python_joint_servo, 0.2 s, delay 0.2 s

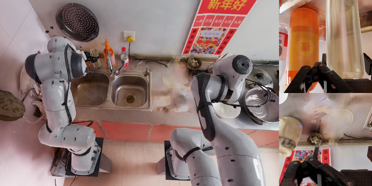R joints -6 -64 -5 -161 -1 127 -12, 347 -365 405, 49 -1 -87, 0 100 -1, 88. L joints -3 27 16 -118 -110 137 134, 693 349 134, 71 -45 -54, 53 85 0, 65. Camera -177 -23 1112, 49 0 -87, 4 -100 2
right.servo_j([-0.113, -1.115, -0.093, -2.816, -0.014, 2.217, -0.204])
right.gripper.move(0.088)
left.servo_j([-0.059, 0.479, 0.271, -2.053, -1.919, 2.393, 2.332])
left.gripper.move(0.065)

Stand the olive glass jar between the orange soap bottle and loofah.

left.servo_j([-0.057, 0.495, 0.271, -2.048, -1.933, 2.386, 2.348])
left.gripper.move(0.024)
